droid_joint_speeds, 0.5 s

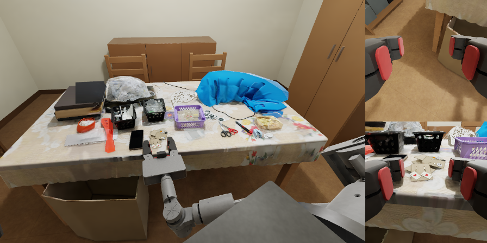R joints 123 -96 14 50 -50 -75 -71, 790 -295 25, 92 -32 -21, -33 -95 -1, 106. L joints -97 -115 91 -124 23 82 11, 693 445 3, 72 5 -69, 2 -100 -5, 106. Torso joints 487. Base. Head -32 36. Camera 123 -30 683, 68 -43 -59, -53 -85 1

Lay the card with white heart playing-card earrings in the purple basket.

[0.00, -0.01, -0.02, -0.06, -0.01, 0.01, 0.05, 0.01, 0.00, 0.00, 0.00, 0.00, 0.00, 0.00, 0.00, 0.00, 0.000, 0.000, 0.000, 0.000, 0.00, 0.00]
